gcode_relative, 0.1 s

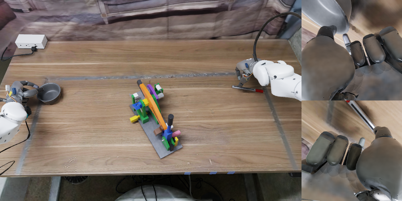R 702 -393 45, -3 -17 -98, -97 23 -1, 28, tips -42 -143 236, -41 -183 236, -14 -141 137, 7 -140 130, 21 -146 122. L 691 505 45, 50 -44 -75, 46 86 -21, 20, tips -57 155 217, -58 184 218, -25 149 131, -6 151 126, 10 156 118. Camera 37 28 877, 57 -1 -82, -3 -100 0

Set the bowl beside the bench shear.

T1 G91 G1 X0.1 Y0.3 Z0.0 A0.0 B0.0 C0.0 S26.9
T2 G91 G1 X0.6 Y-0.5 Z-1.6 A0.0 B0.0 C0.0 S20.2
